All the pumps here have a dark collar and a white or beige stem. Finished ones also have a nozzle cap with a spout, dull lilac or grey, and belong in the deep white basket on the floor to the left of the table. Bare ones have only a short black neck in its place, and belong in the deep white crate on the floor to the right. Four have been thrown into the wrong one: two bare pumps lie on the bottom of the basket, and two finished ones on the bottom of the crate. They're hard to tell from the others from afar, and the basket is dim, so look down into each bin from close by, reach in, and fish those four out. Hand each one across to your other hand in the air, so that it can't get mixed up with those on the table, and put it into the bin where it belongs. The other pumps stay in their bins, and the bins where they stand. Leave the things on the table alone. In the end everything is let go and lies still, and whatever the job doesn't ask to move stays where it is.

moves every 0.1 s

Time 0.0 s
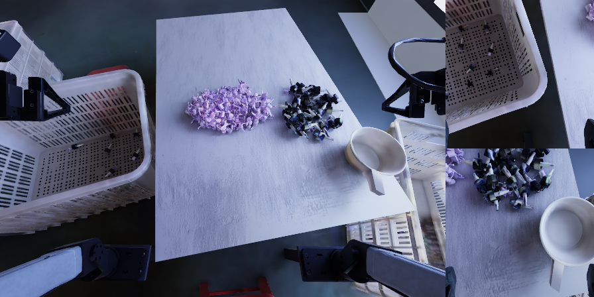C562 R592566308502588548600500497099 L414567311500588548600501497098

L496507501499499500460
L492514503498498500460
L483529506497497500466
L474537511497496500487
L465550515497495500493
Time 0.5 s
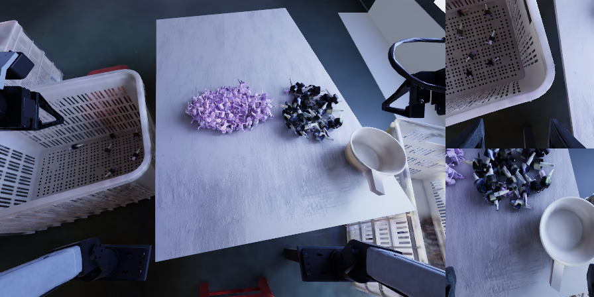C562 R592566308502588548600500497099 L410576311500591542600500501047

L461556519498495500500
L459563522499495500500
L458564524500496501500
L457562525501496501500
L456562526502496501500
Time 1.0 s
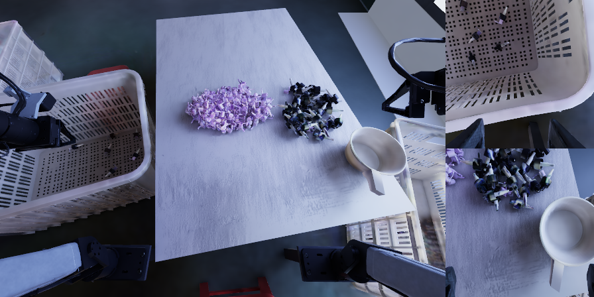C562 R592566308502588548600500497099 L394607314497595530599499512047

L455562525502496502500
L455564523501496502500
L455564522501496502500
L454565520500495502500
L453567517500494502500
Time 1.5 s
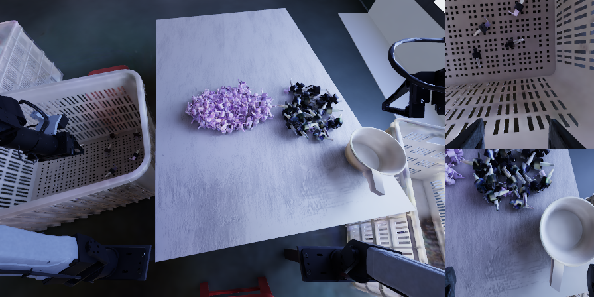C562 R592566308502588548600500497099 L378635320497597523598498520047

L453568515499494503500
L453567515499494504500
L451565517499494504500
L449563519500494505500
L449564518500494506500
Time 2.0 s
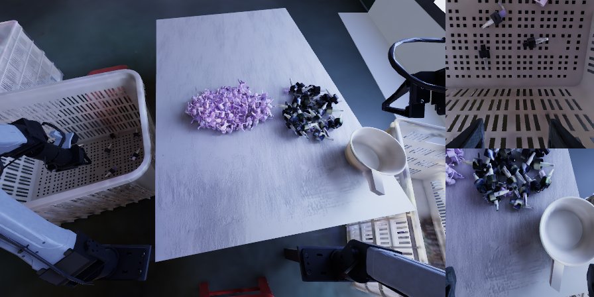C562 R592566308502588548600500497099 L365663322497599516596499528047

L453567510499494505500
L457570504498494504500
L463573496497494503500
L467574490496494502500
L473576486496495502500
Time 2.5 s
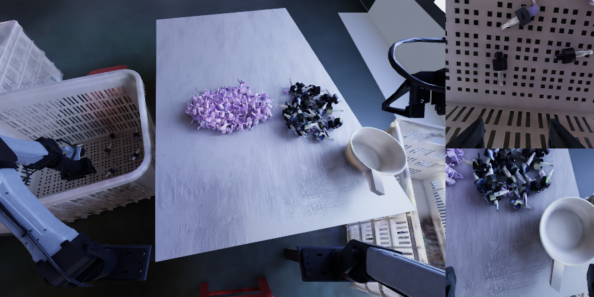C562 R592566308502588548600500497099 L350695322494599510593502537047

L477577485496496502500
L482571488497497502500
L486564491497498502500
L489547496498499503500
L491534499499500503500
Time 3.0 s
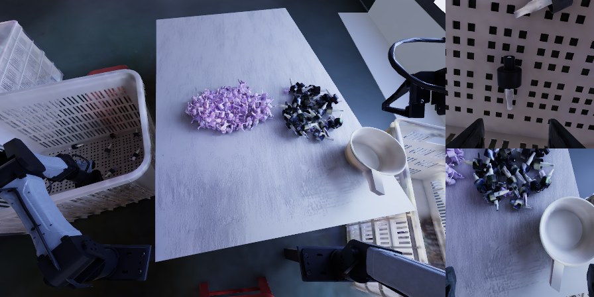C562 R592566308502588548600500497099 L345721318492600505591505541047

L493519499
L495510499
L497506497
L499505496
L499505496
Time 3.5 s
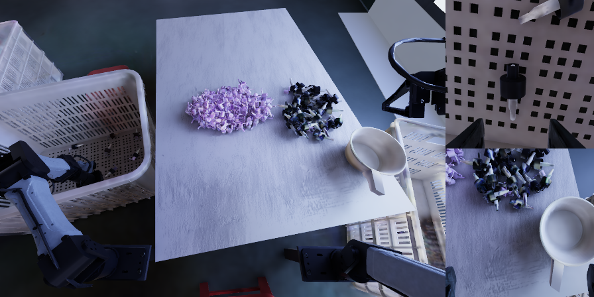C562 R592566308502588548600500497099 L344724319490599506591506540047

L499505496
L499505496
L500505496
L501503497
L501501498
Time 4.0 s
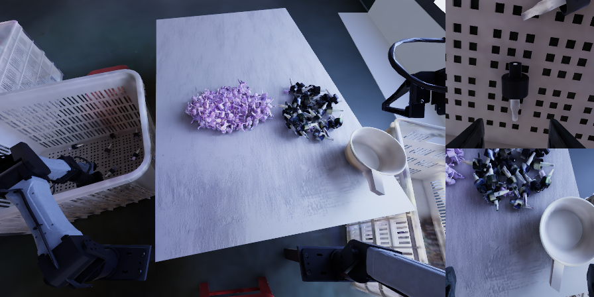C562 R592566308502588548600500497099 L344725318490599505591507540047

hold
hold
L499508499
L497516497
L496530497
L498540495499501499500
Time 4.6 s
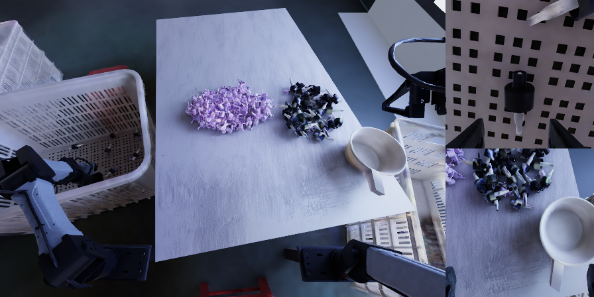C562 R592566308502588548600500497099 L342731318489599506591507540047

L500539496
L502533497
L502520499
L499511501
L499504501
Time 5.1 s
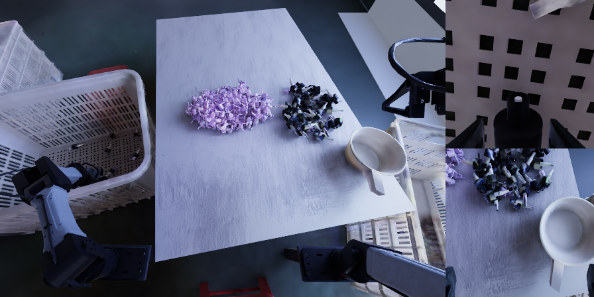C562 R592566308502588548600500497099 L341742318490599506592507539047

hold
L502501498
L503501498
L503501498
L502501498
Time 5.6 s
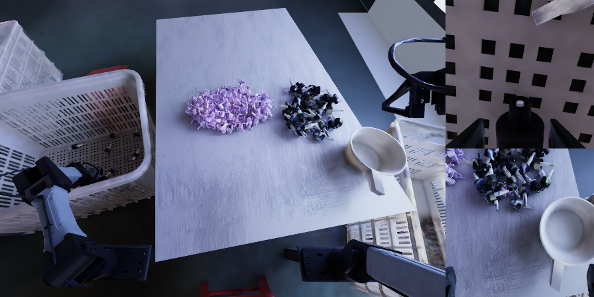C562 R592566308502588548600500497099 L341742318490599505592507539047

L502501498
hold
hold
hold
L501501500500500500460
L501501500500500500460
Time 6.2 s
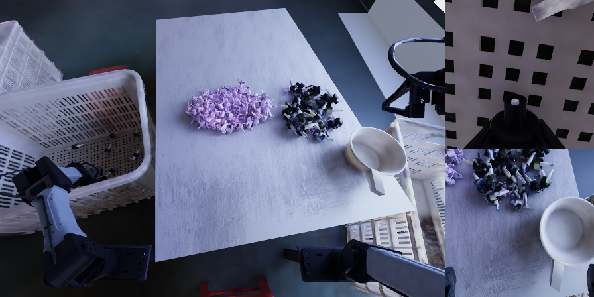C562 R592566308502588548600500497099 L341742318490599505592507539028

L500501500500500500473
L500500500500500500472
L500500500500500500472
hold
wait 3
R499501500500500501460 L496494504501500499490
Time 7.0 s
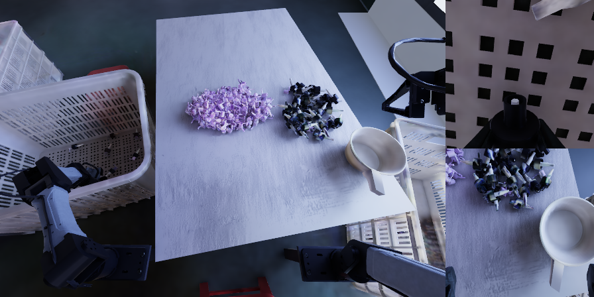C562 R592566308502588548600500497089 L342742318490599505592507539029

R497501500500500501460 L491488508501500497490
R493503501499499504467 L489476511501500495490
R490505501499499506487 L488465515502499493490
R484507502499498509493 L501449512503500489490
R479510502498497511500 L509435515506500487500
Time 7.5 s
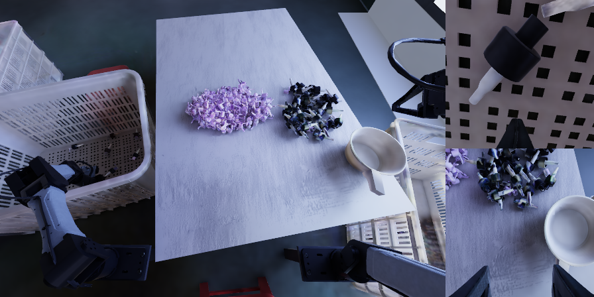C562 R590567308498588548600503497047 L341736317499600503591500541000

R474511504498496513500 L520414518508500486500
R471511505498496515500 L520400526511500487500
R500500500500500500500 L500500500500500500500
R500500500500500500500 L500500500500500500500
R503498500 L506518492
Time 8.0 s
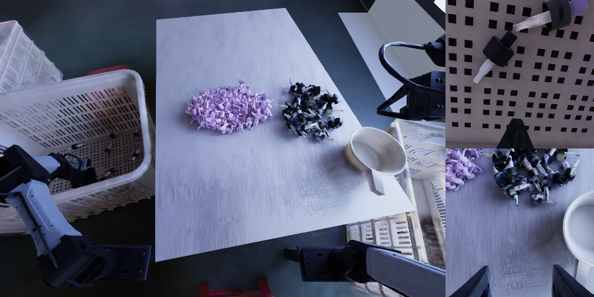C562 R585570309491589545599511499047 L345723319507600506591491540000

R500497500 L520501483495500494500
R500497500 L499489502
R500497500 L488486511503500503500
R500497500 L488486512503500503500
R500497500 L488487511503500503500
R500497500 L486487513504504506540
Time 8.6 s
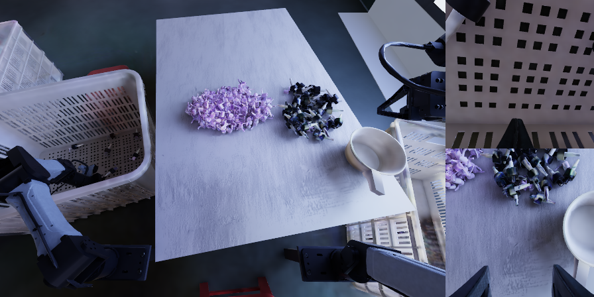C562 R585570309491589545599511499047 L350725314512599502591489541006

R500497500 L484488515505508508540
R500498500 L480490517507516512533
L481495516507523515507
L483498515507527517500
L482499516507529519500
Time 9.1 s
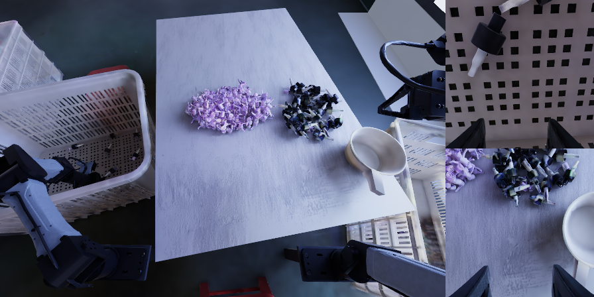C562 R586569309491589546599511499047 L344723318501600508597497525045

L478498519508530520500
L475495522509531521500
L474494525509532522500
L475494524509532522500
L480494521508527518500
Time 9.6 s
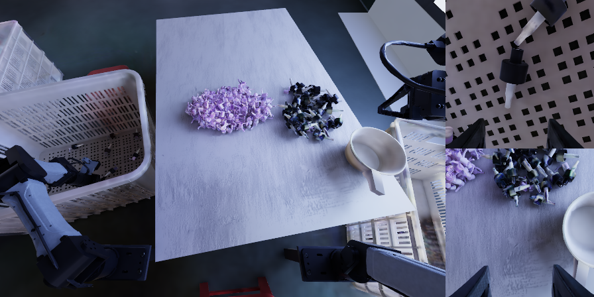C562 R586569309491589546599511499047 L337724324484597520597519487045

L485496517506521515500
L494498512504514509500
L499500507503509505500
L503502504502505502500
L505503502502503500500
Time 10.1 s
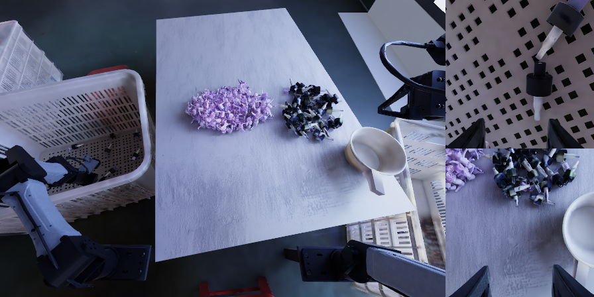C562 R586569309491589546599511499047 L333722327477594527592530474045

L505503502
L506504502
L506503501
L505503501
L504503500
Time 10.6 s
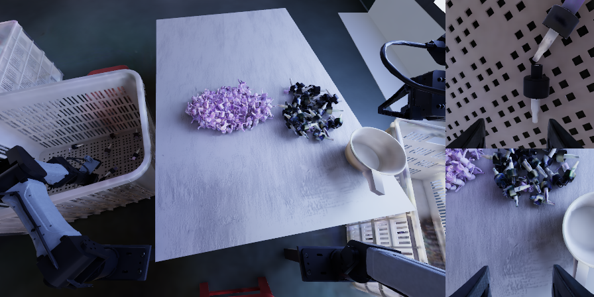C562 R585569309491588546599510499047 L334723327478593528592530474045

L502502501
L502502500
L502502499
L501502499
L501502498
L501502498
L501502499
L501502499
L501502499
L501502499
L501502499
L501502499
L501502499
L501502499
hold
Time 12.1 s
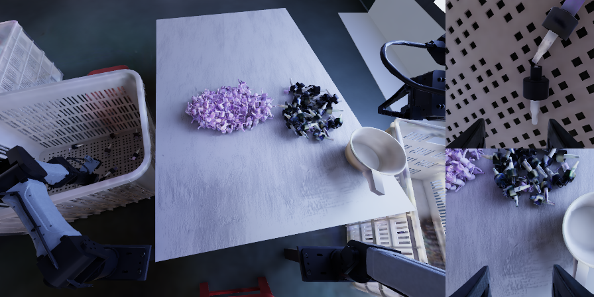C562 R585569309491588546599510499047 L334723327478593529592530473045

hold
hold
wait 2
L502509498499500499500
L504518496498499499500
L504532498497499498500
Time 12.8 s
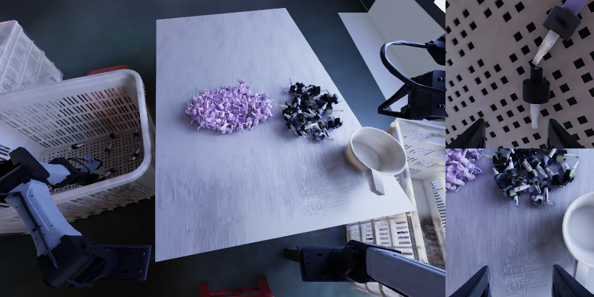C562 R585569309491588546599510499047 L333725328478593529592530473045

L503542499496499497500
L499541502497499498500
L498534503497499498500
L500521502497499499500
L499512502
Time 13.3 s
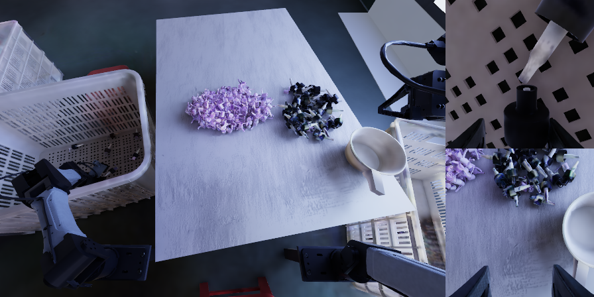C562 R585569309491588546599510499047 L332740329480594527592528473045

L501505501
L501502501
hold
hold
hold
